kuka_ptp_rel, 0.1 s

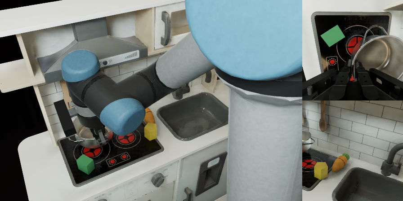R joints -164 -80 128 -148 -98 -73, 431 224 68, 20 -10 -97, 98 -2 20, 6. Camera -113 355 641, 68 -37 -63, -48 -88 0

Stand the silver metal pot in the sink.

PTP_REL {A1 -3.32, A2 -3.16, A3 1.22, A4 2.00, A5 -0.06, A6 0.37}
GRIP(0.2)
